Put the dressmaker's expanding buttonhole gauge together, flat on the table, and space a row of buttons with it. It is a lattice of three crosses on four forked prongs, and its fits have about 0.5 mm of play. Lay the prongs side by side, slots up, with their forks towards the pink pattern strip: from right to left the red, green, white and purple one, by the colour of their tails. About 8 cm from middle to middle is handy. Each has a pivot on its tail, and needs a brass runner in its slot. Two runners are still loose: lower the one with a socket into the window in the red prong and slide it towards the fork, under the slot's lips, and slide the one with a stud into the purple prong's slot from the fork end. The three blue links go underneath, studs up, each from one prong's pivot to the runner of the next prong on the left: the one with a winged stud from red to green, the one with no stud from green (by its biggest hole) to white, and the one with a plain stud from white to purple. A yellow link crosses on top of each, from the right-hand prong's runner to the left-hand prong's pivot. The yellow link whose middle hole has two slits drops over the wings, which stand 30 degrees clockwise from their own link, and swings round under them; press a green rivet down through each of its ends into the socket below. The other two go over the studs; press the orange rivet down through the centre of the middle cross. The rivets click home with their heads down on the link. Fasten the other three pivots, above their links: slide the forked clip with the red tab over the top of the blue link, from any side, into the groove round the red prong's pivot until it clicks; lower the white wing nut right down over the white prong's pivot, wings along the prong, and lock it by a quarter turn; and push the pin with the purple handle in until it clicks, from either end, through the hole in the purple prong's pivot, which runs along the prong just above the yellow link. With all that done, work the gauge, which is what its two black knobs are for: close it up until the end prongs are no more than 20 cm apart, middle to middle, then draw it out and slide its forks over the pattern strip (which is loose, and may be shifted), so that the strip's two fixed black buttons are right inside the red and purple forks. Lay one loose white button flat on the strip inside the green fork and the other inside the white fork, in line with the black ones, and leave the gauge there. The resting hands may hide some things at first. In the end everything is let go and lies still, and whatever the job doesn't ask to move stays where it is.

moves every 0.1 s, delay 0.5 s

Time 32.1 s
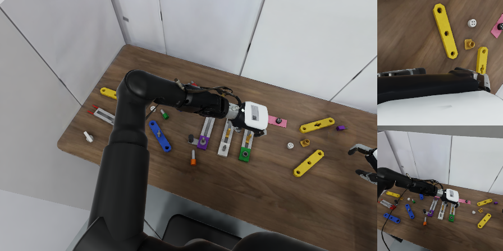C564 R634663301471593522473470592047e642638197 L553674332502600497597497477049e470602325

L427501506499479500500
L427502507500479500500
L428501507500479500500
L428501506499479500500
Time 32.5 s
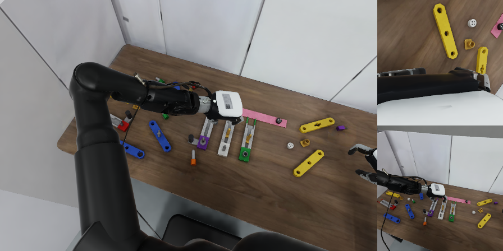C564 R634663301471593522473470592047e642638197 L530665337504600498600496500049e447593322

L426502507499478500500e458496459
L425501508500478501500e462496458
L425502506500478501500
L426503505499479500500
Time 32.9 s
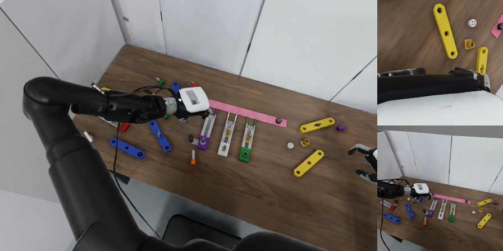C564 R634663301471593522473470592047e642638197 L505665340504600499597496526049e426593311

L426502506500479500500
L425502507500479501500
L427506506500479501500
L427509506500480501500
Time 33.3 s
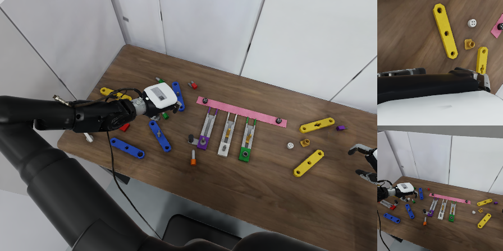C564 R634663301471593522473470592047e642638197 L482665344504600500588496547049e413591299

L434522504499482501500
L439534503499483501500
L460539500499489501500
L481540497498495501500
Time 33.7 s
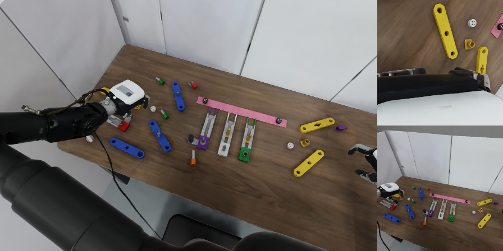C564 R634663301471593522473470592047e642638197 L453666348505600501570496572049e404587288

L497529497e501522505
L501517498e500515501
L500510499
L498508499
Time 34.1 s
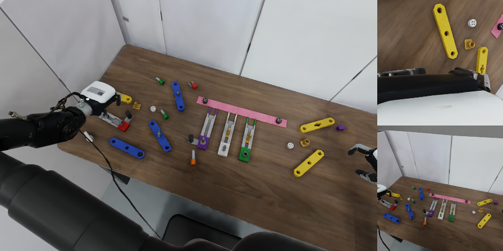C564 R634663301471593522473470592047e642638197 L429673352504600503551495586049e402588285

L500505500
hold
hold
hold
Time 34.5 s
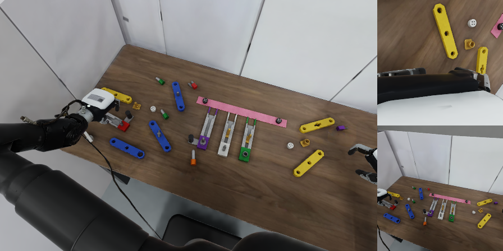C564 R634663301471593522473470592047e642638197 L427682351504600502548497587049e403595287

hold
hold
hold
hold
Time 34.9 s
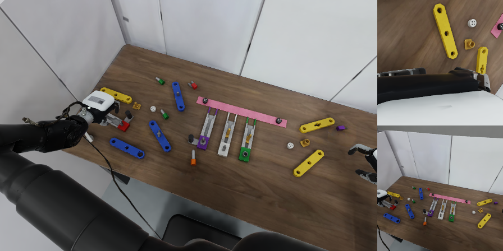C564 R634663301471593522473470592047e642638197 L427684351504600501548498588049e403596287

L500507500
L500512499
L501515498
L501510498
L500509498
L500508499
L500507499
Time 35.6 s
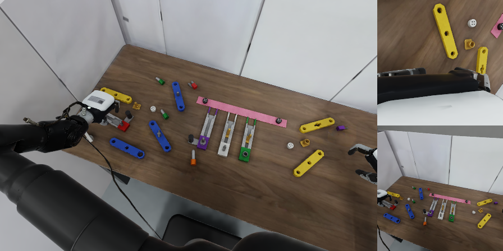C564 R634663301471593522473470592047e642638197 L426685352504600502548497588049e403597287

L501507499
L500508499
L500508499
L500507498
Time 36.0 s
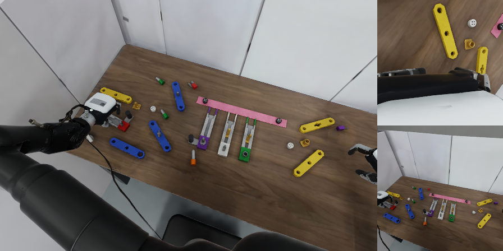C564 R634663301471593522473470592047e642638197 L427689352504600502549496587049e404600288

L500505499
L500503499
L500502499
L499501499500500500471
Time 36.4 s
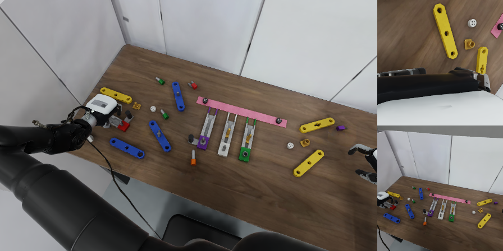C564 R634663301471593522473470592047e642638197 L427691352504600502549497587049e404602289

L499501499500500500471
L500501499500500500488
L500500499500500500491
L500500499500499500491
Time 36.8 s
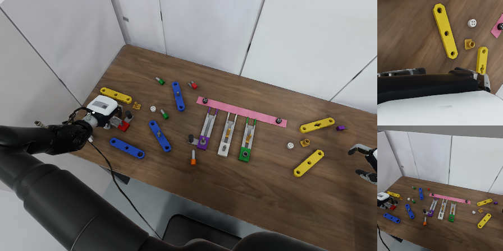C564 R634663301471593522473470592047e642638197 L427692351504600502549497587049e405603289

L499501499500499500490
hold
hold
hold
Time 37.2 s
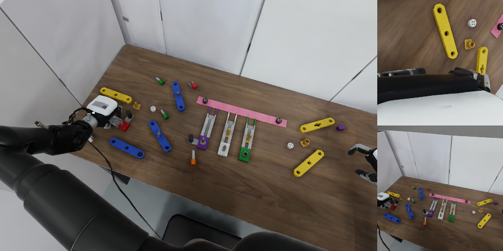C564 R634663301471593522473470592047e642638197 L427693351504600502549496587036e405603289

hold
L501483500
L502466501
L518452499501506500490
L532442504504510501490
L552453501504514500490
L565466500504516498490
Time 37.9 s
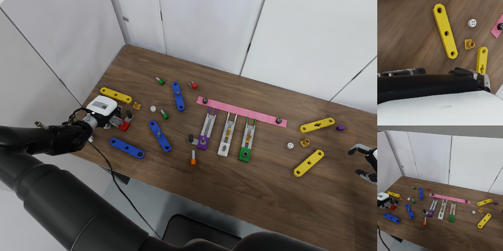C564 R634663301471593522473470592047e642638197 L427692351504600502548496587036e405603289

L571480496503518498490
L572487495503518498490
L574491495503518498490
L575492494503518498490e514521523
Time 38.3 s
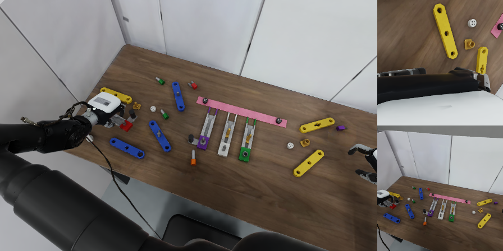C564 R634663301471593522473470592047e642638197 L435680347503600497555500583036e403593286

L576492494502519498490e517526523
L575493493502518497490
L574495491502518498490
L575495490502518497490
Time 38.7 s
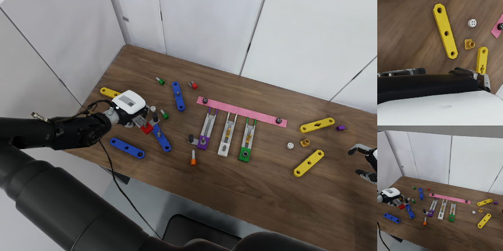C564 R634663301471593522473470592047e642638197 L459675342503600498572499569036e405593290

L576495490501518497490
L576493492502518498490
L577490495503519498490e546527530
L577491494503519498490e549529526
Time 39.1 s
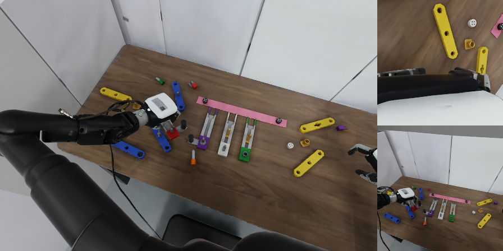C564 R634663301471593522473470592047e642638197 L485673338502600499587499550036e412602299

L578492493502518497490
L577493491501518497490
L577492491502519497490
L576492491502519498490e563514517
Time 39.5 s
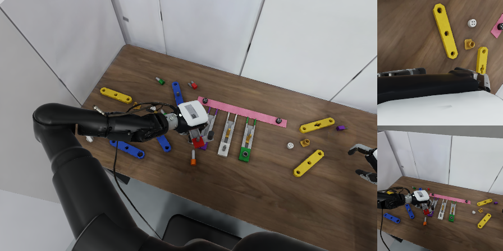C564 R634663301471593522473470592047e642638197 L510674332502600497596499529036e426612309

L576496491502519498490e566514512
L577497491502518497490
L572510492502516498490
L568520492502515498490
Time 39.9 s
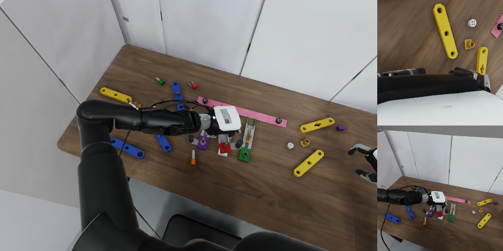C564 R634663301471593522473470592047e642638197 L536674327502600496600498506036e445620317

L545529494501510499490
L525531495501505499490
L510520499
L503511502
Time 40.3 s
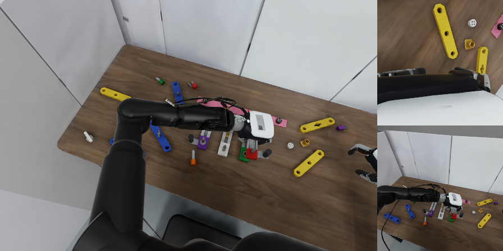C564 R634663301471593522473470592047e642638197 L562676322502600496598497482036e468625320

L501505501
L503501502
L503500501
L503498501
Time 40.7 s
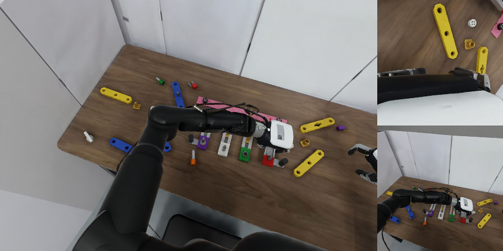C564 R634663301471593522473470592047e642638197 L577686319503600497595496470036e485629318

L503497502
L502496503
L503496502
L502496502
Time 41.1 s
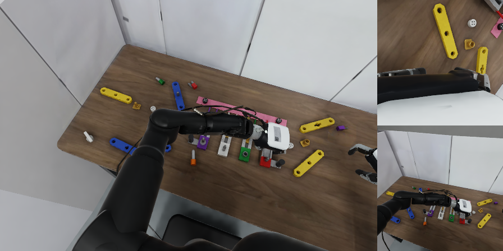C564 R634663301471593522473470592047e642638197 L576690319502600496596497471036e485632317

L502497502
L501497502
hold
hold
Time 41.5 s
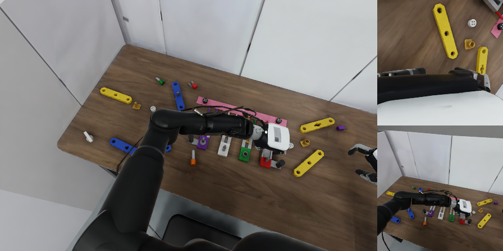C564 R634663301471593522473470592047e642638197 L576690319503600496596497471036e485632316

hold
hold
L500502500
L500504500
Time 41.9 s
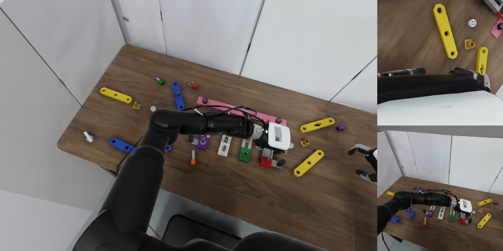C564 R634663301471593522473470592047e642638197 L577690320503600497596496471036e486632317

L500505499
L500506498499501500490
L500507497
L499507498
L499505498e503497501
L500504497e503496502
L500502499501500501528
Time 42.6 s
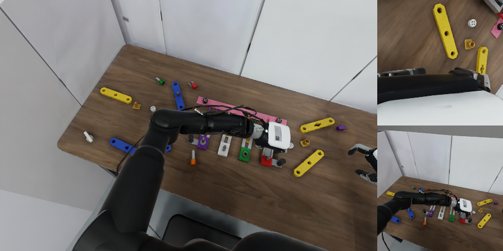C564 R634663301471593522473470592047e642638197 L577690320504600497596496471036e486632317

L501500501501500500528
L501500500500500500515
L499502499500500501505
L499502499
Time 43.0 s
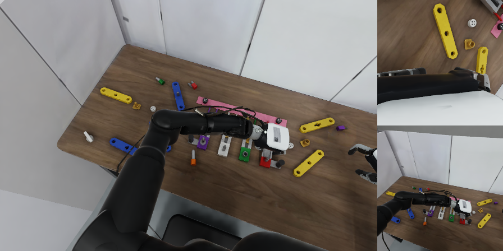C564 R634663301471593522473470592047e642638197 L576692320503600496595496469036e486632316

L499502499
hold
hold
hold
